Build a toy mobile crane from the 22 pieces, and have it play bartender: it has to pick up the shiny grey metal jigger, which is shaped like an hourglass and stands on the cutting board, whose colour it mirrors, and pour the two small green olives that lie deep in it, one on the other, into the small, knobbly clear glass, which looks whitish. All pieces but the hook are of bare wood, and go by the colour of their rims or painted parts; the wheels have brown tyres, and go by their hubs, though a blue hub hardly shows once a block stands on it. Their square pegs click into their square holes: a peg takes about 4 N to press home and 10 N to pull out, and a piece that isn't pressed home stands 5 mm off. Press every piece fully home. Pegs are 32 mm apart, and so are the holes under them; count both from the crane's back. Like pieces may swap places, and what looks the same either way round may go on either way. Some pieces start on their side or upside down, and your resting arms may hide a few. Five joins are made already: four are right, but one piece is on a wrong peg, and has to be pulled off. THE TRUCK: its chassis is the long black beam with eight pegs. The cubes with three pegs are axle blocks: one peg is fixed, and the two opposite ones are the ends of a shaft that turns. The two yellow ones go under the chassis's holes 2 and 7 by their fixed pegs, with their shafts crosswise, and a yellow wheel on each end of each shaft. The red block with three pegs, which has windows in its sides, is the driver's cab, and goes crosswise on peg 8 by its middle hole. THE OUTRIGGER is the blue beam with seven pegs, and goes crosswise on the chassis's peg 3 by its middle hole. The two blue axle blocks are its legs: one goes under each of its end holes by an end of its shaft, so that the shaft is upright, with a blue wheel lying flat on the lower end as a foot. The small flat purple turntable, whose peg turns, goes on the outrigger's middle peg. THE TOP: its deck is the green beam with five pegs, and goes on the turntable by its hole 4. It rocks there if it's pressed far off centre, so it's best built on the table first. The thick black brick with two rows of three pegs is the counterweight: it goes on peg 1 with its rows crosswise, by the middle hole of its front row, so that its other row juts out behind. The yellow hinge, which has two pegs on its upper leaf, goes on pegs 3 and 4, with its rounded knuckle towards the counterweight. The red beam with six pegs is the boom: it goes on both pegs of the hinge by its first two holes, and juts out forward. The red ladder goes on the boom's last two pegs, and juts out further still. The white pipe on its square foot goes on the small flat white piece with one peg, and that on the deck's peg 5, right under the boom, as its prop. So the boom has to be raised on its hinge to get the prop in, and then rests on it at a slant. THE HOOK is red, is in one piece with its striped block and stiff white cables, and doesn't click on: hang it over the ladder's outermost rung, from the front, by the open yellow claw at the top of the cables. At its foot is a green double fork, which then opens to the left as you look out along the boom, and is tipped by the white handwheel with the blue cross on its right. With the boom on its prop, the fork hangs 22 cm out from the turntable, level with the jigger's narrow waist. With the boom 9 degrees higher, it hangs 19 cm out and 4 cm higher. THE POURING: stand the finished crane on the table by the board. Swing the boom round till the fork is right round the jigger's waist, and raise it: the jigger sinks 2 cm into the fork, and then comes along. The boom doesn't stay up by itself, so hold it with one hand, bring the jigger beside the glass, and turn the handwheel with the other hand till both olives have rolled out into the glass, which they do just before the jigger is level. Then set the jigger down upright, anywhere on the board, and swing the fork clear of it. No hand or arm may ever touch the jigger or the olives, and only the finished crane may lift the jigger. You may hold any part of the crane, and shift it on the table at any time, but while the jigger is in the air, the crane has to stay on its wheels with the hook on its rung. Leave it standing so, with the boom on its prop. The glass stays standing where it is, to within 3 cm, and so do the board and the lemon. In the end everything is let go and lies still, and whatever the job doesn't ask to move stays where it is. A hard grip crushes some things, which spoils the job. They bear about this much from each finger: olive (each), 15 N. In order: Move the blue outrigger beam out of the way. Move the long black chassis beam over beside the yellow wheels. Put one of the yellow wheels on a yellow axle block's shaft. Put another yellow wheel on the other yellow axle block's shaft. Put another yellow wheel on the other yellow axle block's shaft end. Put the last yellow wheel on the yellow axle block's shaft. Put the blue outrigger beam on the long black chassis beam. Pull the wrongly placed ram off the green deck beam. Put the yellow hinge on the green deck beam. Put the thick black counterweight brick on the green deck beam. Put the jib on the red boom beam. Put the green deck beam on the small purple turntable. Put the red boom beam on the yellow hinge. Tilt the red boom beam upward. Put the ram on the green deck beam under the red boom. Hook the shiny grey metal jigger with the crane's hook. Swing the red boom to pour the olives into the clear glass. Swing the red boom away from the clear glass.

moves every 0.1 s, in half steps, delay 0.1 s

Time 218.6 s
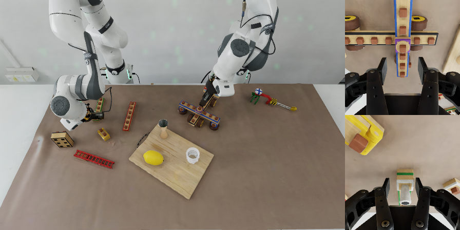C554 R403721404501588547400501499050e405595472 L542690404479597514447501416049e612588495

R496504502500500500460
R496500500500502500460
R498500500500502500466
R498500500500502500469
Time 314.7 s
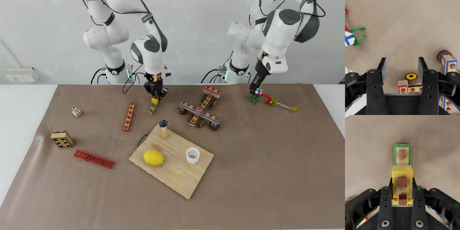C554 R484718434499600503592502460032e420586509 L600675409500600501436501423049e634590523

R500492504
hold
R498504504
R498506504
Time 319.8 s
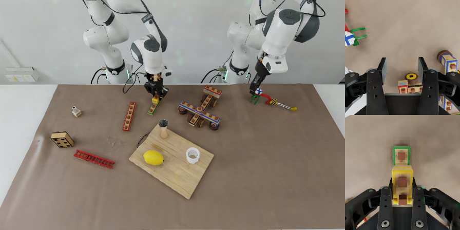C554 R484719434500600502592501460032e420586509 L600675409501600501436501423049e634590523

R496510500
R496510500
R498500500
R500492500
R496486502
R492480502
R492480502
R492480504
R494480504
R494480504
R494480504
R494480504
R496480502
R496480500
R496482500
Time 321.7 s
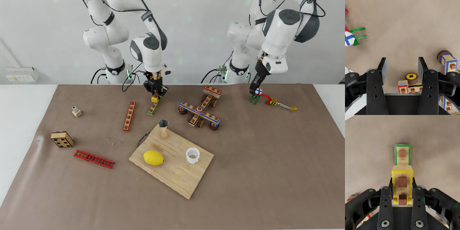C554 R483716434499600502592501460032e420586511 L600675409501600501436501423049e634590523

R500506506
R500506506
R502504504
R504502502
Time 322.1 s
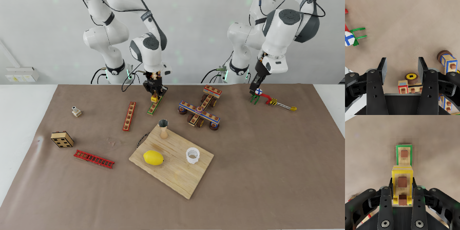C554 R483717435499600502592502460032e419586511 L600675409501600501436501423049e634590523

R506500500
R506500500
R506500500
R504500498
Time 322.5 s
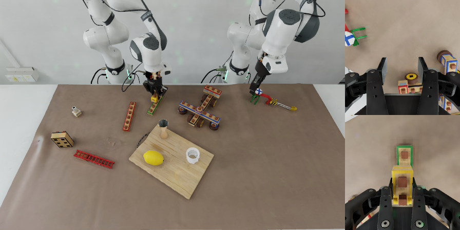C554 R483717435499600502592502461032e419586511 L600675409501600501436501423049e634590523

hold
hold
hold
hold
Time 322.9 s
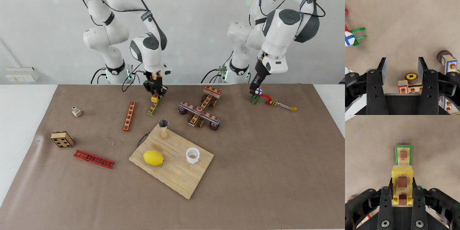C554 R483716435499600502592501460032e419586511 L600675409501600501436501423049e634590523

hold
R500504502500498500490
R500506500
R500508500
R500510500
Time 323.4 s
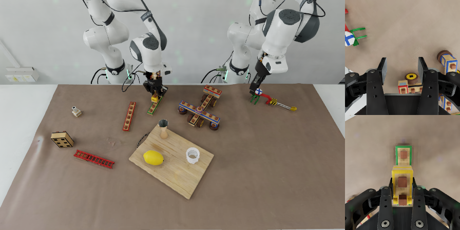C554 R483717435500600502592501461032e419586511 L600675409501600501436501423049e634590523

R502510500
R502510500
R504508500
R504508500
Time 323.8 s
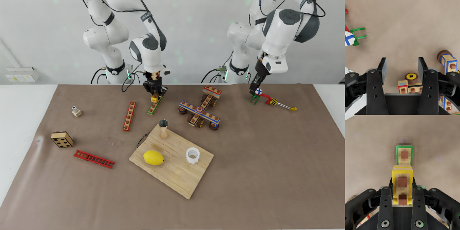C554 R483717435500600502592501461032e419586511 L600675409501600501436501423049e634590523

R504508500
R504508498
R504508498
R504508498
R504510498
R504508498
R504506498
R502504498
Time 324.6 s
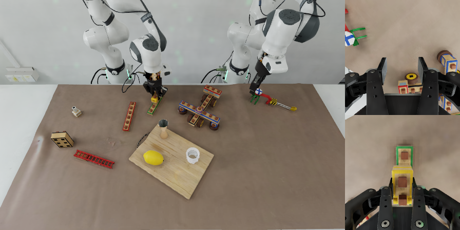C554 R483719435500600502592501461032e420586510 L600675409501600501436501423049e634590523

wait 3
R502500498
hold
hold
R500502498
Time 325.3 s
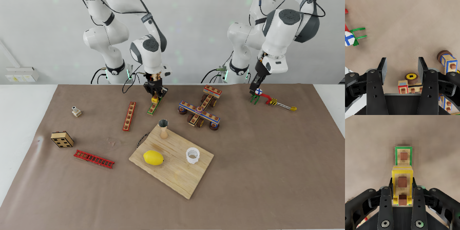C554 R483719435500600502592501461032e420586509 L600675409501600501436501423049e634590523

hold
R498502500
R496504500
R496504500
R496506500
R496508500
R496508500
R496508500
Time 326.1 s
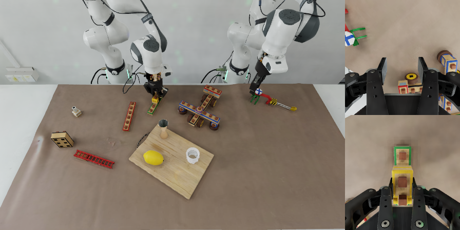C554 R484720435500600502592501462032e420586509 L600675409501600501436501423049e634590523

R498504498
hold
hold
R496498498
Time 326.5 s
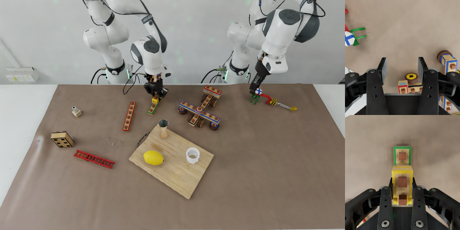C554 R484720435500600503592501462032e421586508 L600675409501600501436501423049e634590523

R496498498
R496498498
R496498498
R496498498
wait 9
R496508506
R494514508502500502490
R492522512
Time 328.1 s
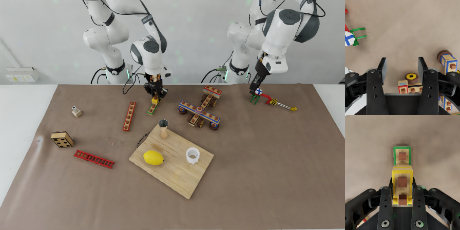C554 R483721435500600502592501461032e421586508 L600675409501600501436501423049e634590523

R490530516506500502490
R486538518508500504490
R484544522508500504490
R484544522510500504490
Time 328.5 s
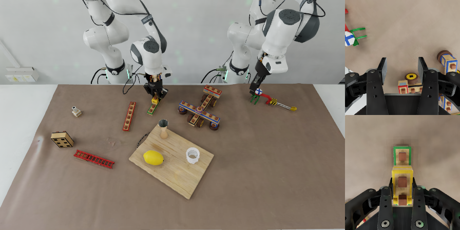C554 R483721435500600502592501461032e421586508 L600675409501600501436501423049e634590523

R484542522510500504490
R486540520510500504490
R486540520510500504490
R490532514508500504490
R494522508506500502490
R498516504504500502490
R502508500502500500490
R502508500
R502508500
R502508500
R502508500
R502508500
R502508500
R502508500
R502508500
R496514506504500500490
R492518512506500502490
R490526516508500502490
R486534520508500504490
R482542526512500508490
R478548530514500512490
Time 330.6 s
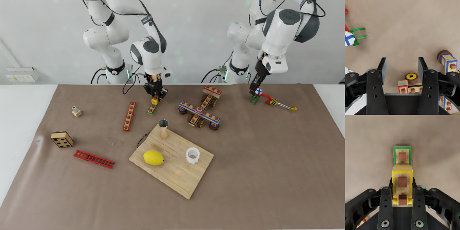C554 R483721435499600501592501461032e421586508 L600675409501600501436501423049e634590523

R480550530510500510490
R484548526506500506490
R486546526508498500490
R486546526510498494490
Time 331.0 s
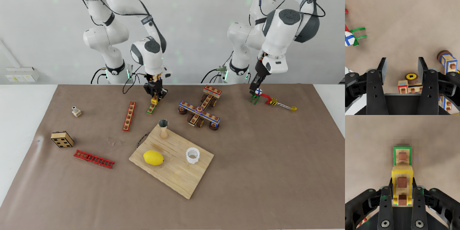C554 R482722435497600501592503461032e421586508 L600675409501600501436501423049e634590523

R486544526514498496490
R486544526520498498490
R486544526516500500490
R486544526514500502490
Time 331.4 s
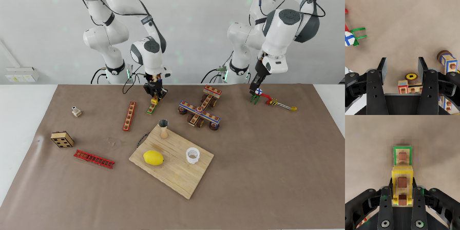C554 R482722435498600501592502461032e421586508 L600675409501600501436501423049e634590523

R486544526514500502490
R486544526514500502490
R492534518510500500490
R496522510508500500490
R500514506506500498490
R504504500504500496490
R504504500
R504504500
R504504500
R504504500
R504504500
R504504500
R506506502
R508506504
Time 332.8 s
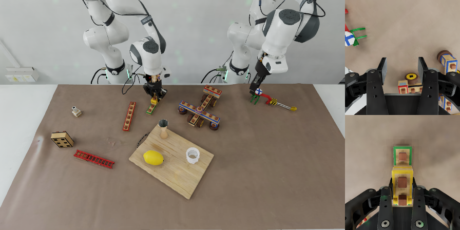C554 R482722435499600501592501461032e421586508 L600675409501600501436501423049e634590523

R508506504
R508506504
R508506504
R504502502
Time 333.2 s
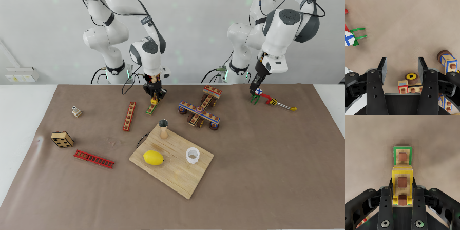C554 R482722435500600502592501461032e421586508 L600675409501600501436501423049e634590523

R500500500500500500490
R500500500500500500518
R500500500500500500518
R500500500500500500518
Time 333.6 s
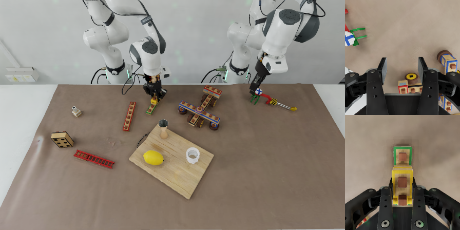C554 R482722435500600502592501461037e421586508 L600675409501600501436501423049e634590523

R502500500500500500513
hold
hold
R502496500
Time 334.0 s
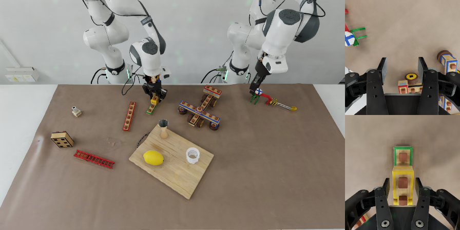C554 R482722435500600502592501461050e420586508 L600675409501600501436501423049e634590523

R502496500
R500496498
R500496498
R500496498
R500480498
R500464498
R480442490496514500500
R458422486494526502500
R420424471490550500536
R390432459486568500536
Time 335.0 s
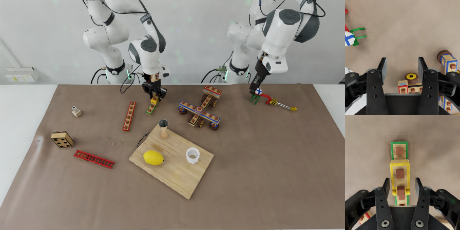C554 R479714430502600500585498448056e418586513 L600675409501600501436501423049e634590523

R366452451482582498535
R352470451482588498522
R350482451482590496510
R352486449480590494500
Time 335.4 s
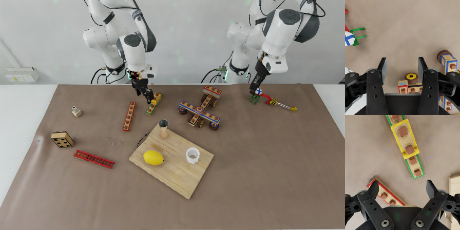C554 R463710421503600493560492420085e415587520 L600675409501600501436501423049e634590523

R354488447480592490500
R354486447480592488500
R356486447480590486500
R360486447482590484500
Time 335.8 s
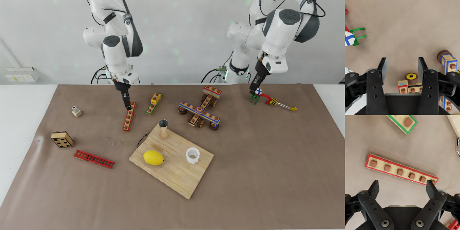C554 R442708411504598482516482403085e416587523 L600675409501600501436501423049e634590523

R362486449482590480500
R364486449482590478500
R366488449484588476500
R368492447486588474500
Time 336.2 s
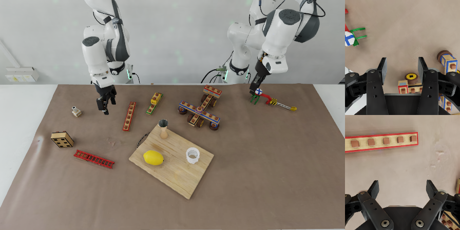C554 R421706401505595471469474409085e417587522 L600675409501600501436501423049e634590523

R370496443486586470500
R372500437488586468500
R373502431488584466500
R373502425490584464500
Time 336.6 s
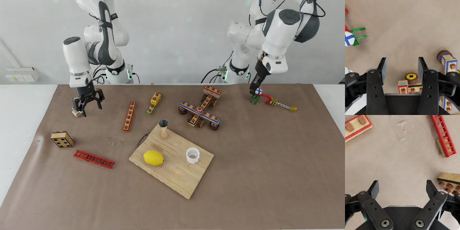C554 R402704394506592460429475434085e415587517 L600675409501600501436501423049e634590523

R379502423490578462500
R383504425490574462500
R397506429492566464500
R413506431492558468500
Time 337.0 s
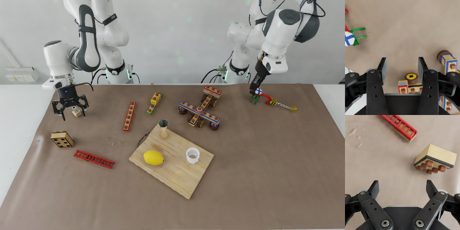C554 R383703385506588452406490468085e411586507 L600675409501600501436501423049e634590523

R436516436494546474500
R452524438496534480500
R474530448498520490500
R486534456498510496500
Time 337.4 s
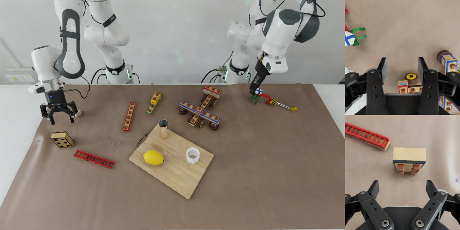C554 R374705378507585448401501489085e408587498 L600675409501600501436501423049e634590523

R494526470
R498516478
R498504486
R498498488
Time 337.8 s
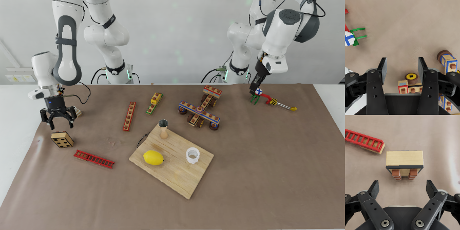C554 R374709375506585448400502491085e408588492 L600675409501600501436501423049e634590523

R498496490
R498498492
R500498492
R500500494
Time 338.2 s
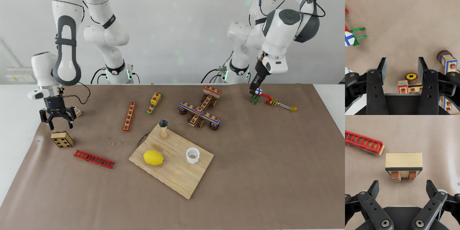C554 R373708375506585447400502491085e408588491 L600675409501600501436501423049e634590523

R500502496
R500504498
hold
hold
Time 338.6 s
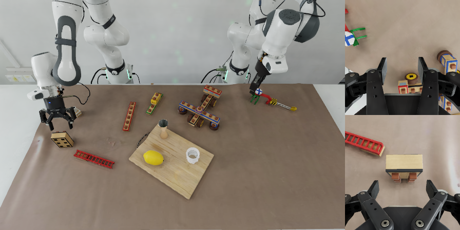C554 R374708374506585448400502491085e408588491 L600675409501600501436501423049e634590523

hold
hold
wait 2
R500508494
R500518488
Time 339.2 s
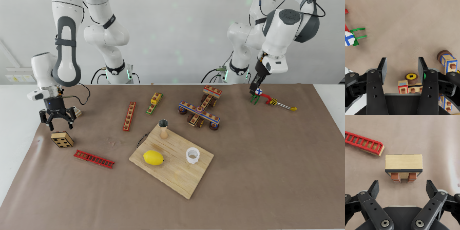C554 R374709374506585447400502491085e408588490 L600675409501600501436501423049e634590523

R500530480
R500538476
R498532480
R498530480
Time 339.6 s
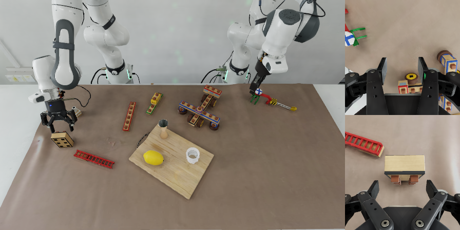C554 R374713372506585447400502491085e408589486 L600675409501600501436501423049e634590523

R500524482
R500520482
R502516484
R502514486
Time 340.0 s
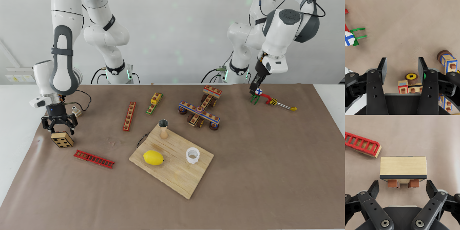C554 R373716370506585448400502491085e408591481 L600675409501600501436501423049e634590523

R504514486
R504516486
R504512488
R504508490
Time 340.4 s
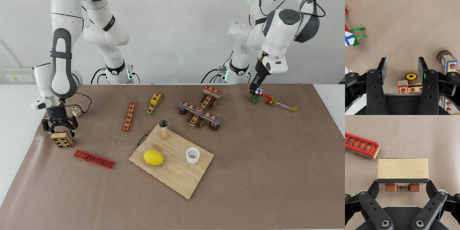C554 R374718368506585448400502491085e408592479 L600675409501600501436501423049e634590523

R504504492
R504500494
hold
hold
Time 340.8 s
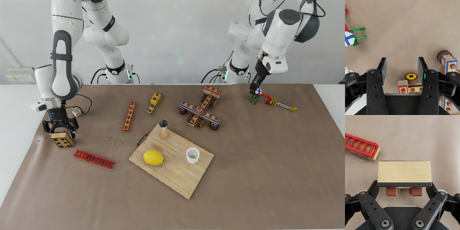C554 R374719367506585448400501491085e408592477 L600675409501600501436501423049e634590523

hold
R496500502500500500460
R496500502500500500460
R498500502500500500460
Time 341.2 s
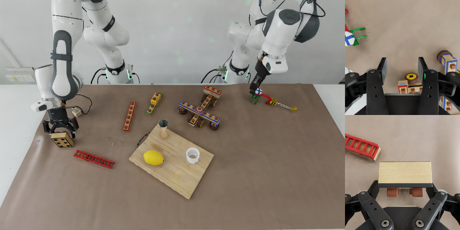C554 R374719367506585448400501491069e408592477 L600675409501600501436501423049e634590523

R500500500500500500460
R502500500500498500460
R502500500500498500460
R502500500500498500460
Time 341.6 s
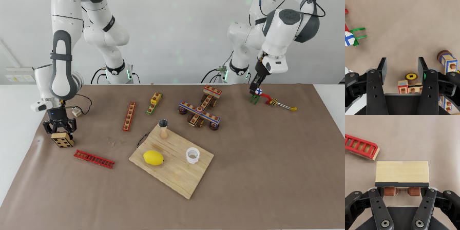C554 R374719367506585448400501491064e408592477 L600675409501600501436501423049e634590523

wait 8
R502486500
R502472500
R512444506502506494490
R522416512502512488490
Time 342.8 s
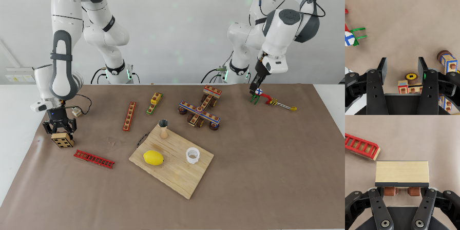C554 R374718367506585448400501490064e408592479 L600675409501600501436501423049e634590523

R560404532504526468490
R592404559506538450490
R619424581512548438490
R635444591517554432490
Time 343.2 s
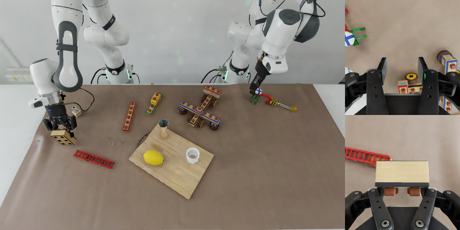C554 R384707368515585449403522508064e409589488 L600675409501600501436501423049e634590523

R641464593523556432490
R643478591525558432490
R643484587529558432490
R641486583531560430490
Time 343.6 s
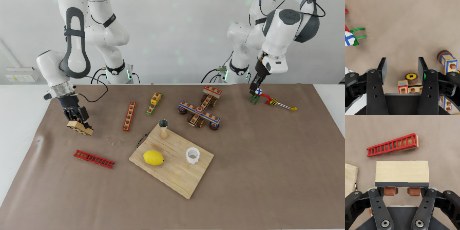C554 R405704378532583453423551538064e410587500 L600675409501600501436501423049e634590523

R639484581535560430490
R637482581537558430490
R637482581539556432490
R635482581542556434490
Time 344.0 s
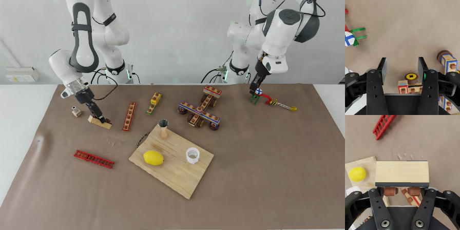C554 R426705387548577457460562567064e411586507 L600675409501600501436501423049e634590523

R635482581546554434490
R635482581548552434490
R633482581550550436490
R629484581554548436490
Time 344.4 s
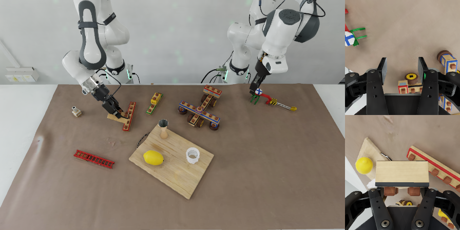C554 R448704397562568461500550587064e412586511 L600675409501600501436501423049e634590523

R623490577554544440490
R615494575554540444490
R599506567550534452490
R588518561546528458490
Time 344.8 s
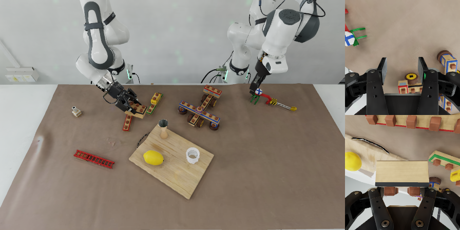C554 R467704405573558464530521593064e413586511 L600675409501600501436501423049e634590523

R562536546536520470490
R542554534528514478490
R520558520520510488490
R510556514512506494490
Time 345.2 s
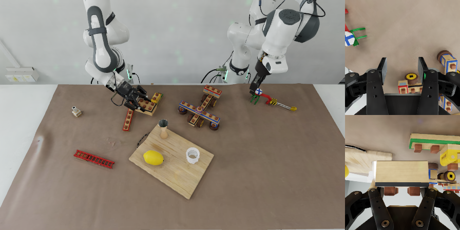C554 R475708410578552465540503592064e414586508 L600675409501600501436501423049e634590523

R506538508508502498490
R504520504
R504508500
hold
